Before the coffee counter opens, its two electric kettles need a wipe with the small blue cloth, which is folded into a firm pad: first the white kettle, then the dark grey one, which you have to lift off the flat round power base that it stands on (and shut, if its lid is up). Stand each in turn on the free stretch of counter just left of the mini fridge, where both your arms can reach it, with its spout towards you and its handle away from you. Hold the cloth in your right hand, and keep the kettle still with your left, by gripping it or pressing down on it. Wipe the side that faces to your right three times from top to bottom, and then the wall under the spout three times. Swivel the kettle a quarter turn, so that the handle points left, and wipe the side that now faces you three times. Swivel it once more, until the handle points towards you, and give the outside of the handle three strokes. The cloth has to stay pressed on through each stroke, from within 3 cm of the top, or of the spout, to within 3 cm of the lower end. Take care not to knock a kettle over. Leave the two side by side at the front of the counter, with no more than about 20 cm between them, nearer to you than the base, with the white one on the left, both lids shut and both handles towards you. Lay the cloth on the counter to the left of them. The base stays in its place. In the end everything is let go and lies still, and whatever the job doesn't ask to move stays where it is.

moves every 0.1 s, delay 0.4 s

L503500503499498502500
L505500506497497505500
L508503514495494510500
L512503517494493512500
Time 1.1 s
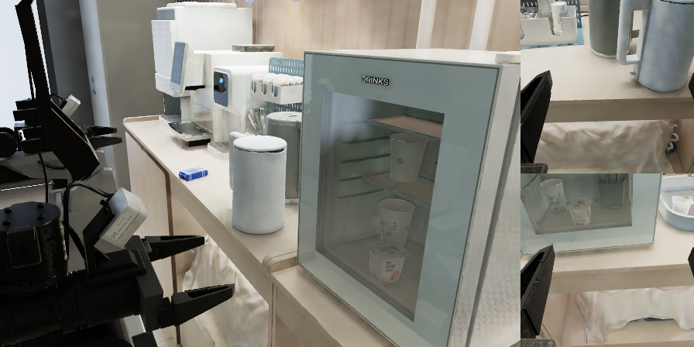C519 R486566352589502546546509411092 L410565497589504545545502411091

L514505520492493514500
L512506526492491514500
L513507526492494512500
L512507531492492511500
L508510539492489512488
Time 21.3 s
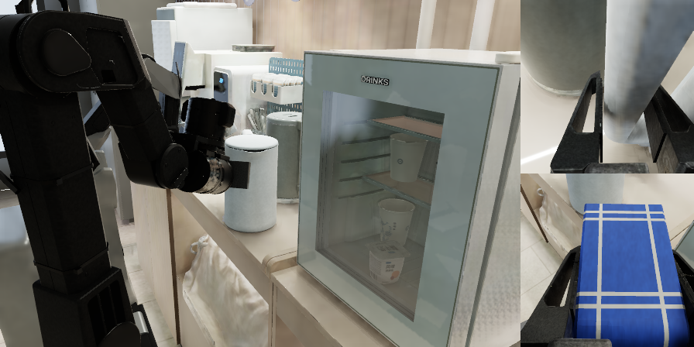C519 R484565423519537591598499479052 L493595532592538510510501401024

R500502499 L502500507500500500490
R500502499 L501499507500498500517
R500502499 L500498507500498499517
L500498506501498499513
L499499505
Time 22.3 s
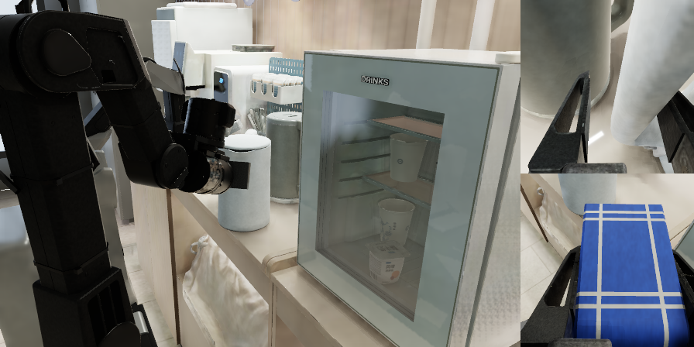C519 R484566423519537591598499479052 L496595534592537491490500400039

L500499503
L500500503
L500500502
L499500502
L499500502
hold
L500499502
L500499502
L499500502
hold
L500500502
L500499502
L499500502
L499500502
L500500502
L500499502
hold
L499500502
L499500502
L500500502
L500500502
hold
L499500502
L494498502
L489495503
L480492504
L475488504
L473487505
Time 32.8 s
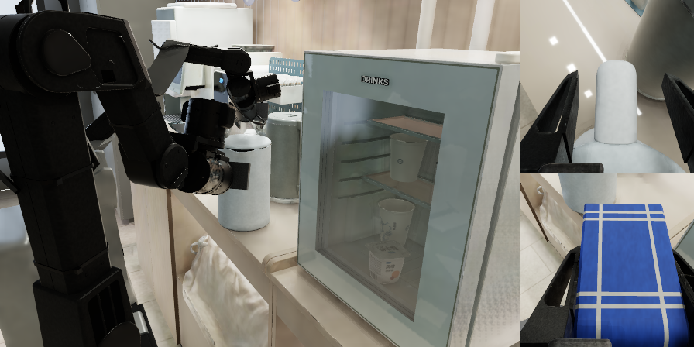C519 R484566423519537591598499479052 L491567531506564576600500492054

L500502498
L500501498
L501501498
L501501498
L500501498
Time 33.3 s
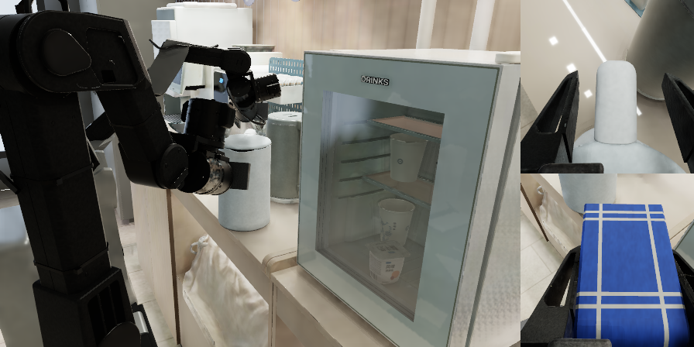C519 R484566423519537591598499479052 L491567531506564576600500492054

L500501498
L499505495498501500500
L498508492497503500500
L498512494496502501500
L499513498495501501500
L501516502495501500500
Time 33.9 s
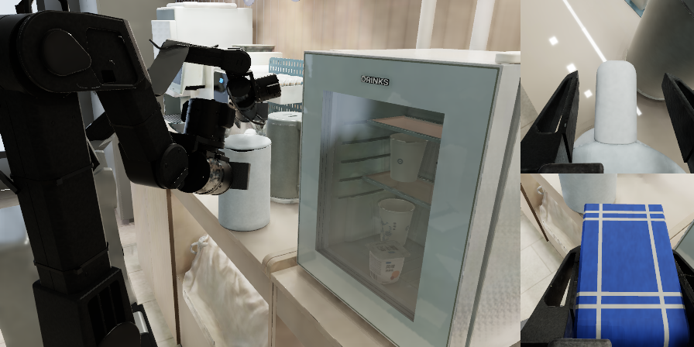C519 R484566423519537591598499479052 L491567531506564576600499492054

L500519504495500501500
L498515504496500501500
L500510503497500500500
L499507500
L500503499
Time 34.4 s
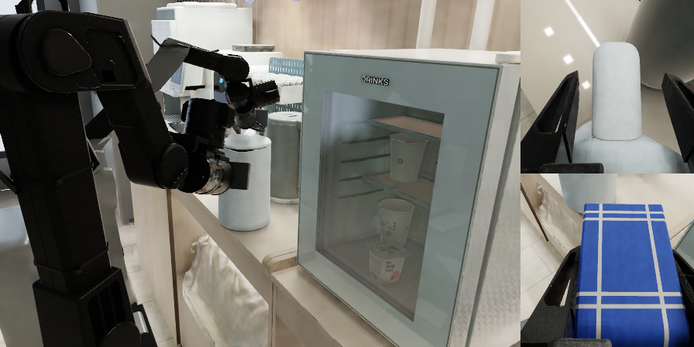C519 R484566423519537591598499479052 L491573530508569572599499490054

L500502499499500500460
L500501499499500500460
L500501499499501500460
L500501498499501500468
L500501499499500500468
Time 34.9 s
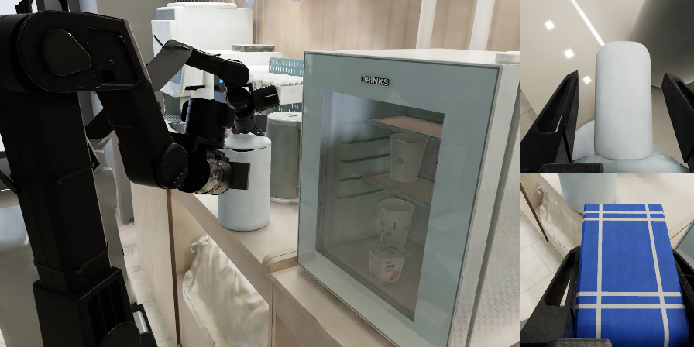C519 R484566423519537591598499479052 L491576531508570571600499490047

L501502499498500500468
L510498494498505498490
L519494489498510496490
L526495485499517496490
L531495481499522496490
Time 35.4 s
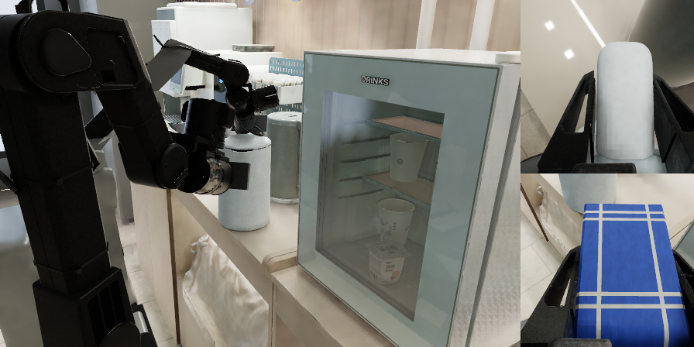C519 R484566423519537591598499479052 L491576531508570571600499490032

R506500513499503500490 L530494480499523497490
R513501526499505500490 L527494483500522497490
R520503547498507501490 L525493485501521497490
R526505559497510501490 L523493487501522498490
R525506563498510501490 L520493489500522498490
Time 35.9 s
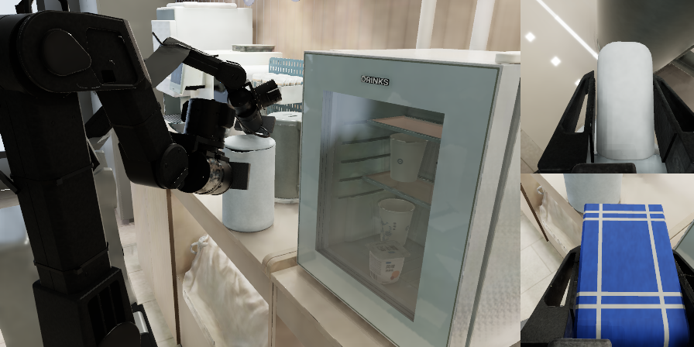C519 R485566424520538590598499479052 L500576528525571566594499466032

R523507561498510501490 L517494491500522499490
R522507557499510500490 L514493494501521499490
R521507555500509500490 L512493495501521499490
R518507550500508500490 L508494497501516499490
R517508546500508500490 L505494500500511499490
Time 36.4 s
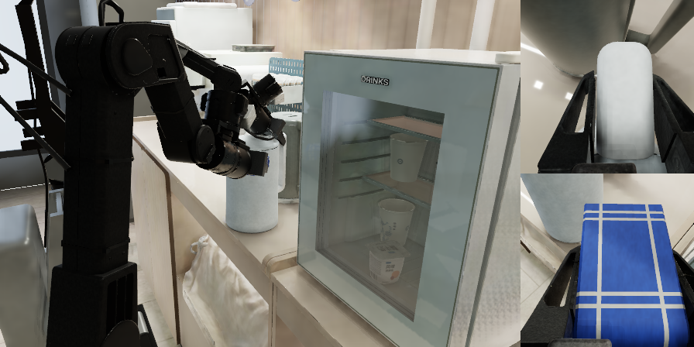C519 R496569447534542584593500463052 L512576521549570552573500432032

R512505535501506500490 L502498498499506500490
R508503525501504499490 L499503497498503500490
R504501512 L494516494497502504490
R500498505 L490528491496502509490
L491525492496501508490
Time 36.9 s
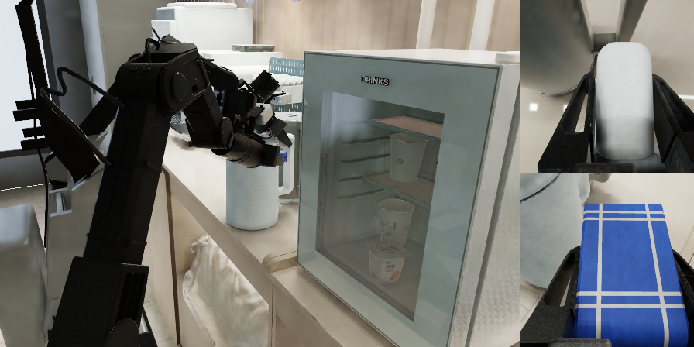C519 R505573471547543577586500448052 L516576519561570536551501414032

L491524494496501508490
L491524494496501508490
L491524494496501508490
L491524494496501508490
L491524494496501507490
L491523494496501507490
